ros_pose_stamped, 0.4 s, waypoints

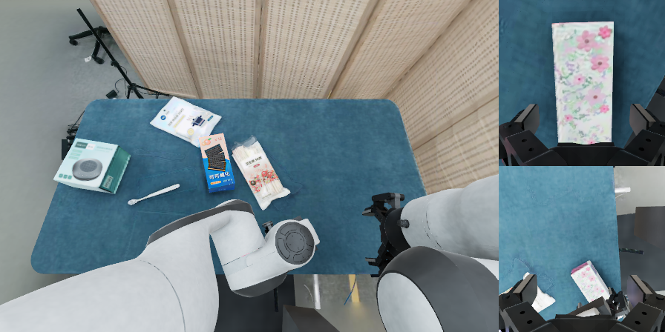R 334 -248 309, 1 2 -100, -100 2 -1, 85. L 299 -80 63, 0 -1 -100, -87 -50 0, 85. Camera 276 -4 766, 38 4 -92, 11 -99 0
right_pose: {position: {x: 0.3336, y: -0.2481, z: 0.3092}, orientation: {x: -0.699, y: 0.715, z: 0.006, w: 0.010}}
right_gripper: {position: 0.0850}
left_pose: {position: {x: 0.2992, y: -0.0799, z: 0.0631}, orientation: {x: 0.866, y: -0.500, z: 0.001, w: 0.003}}
left_gripper: {position: 0.0850}

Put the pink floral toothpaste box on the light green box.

left_pose: {position: {x: 0.2991, y: -0.0801, z: 0.0448}, orientation: {x: 0.868, y: -0.496, z: 0.000, w: 0.002}}
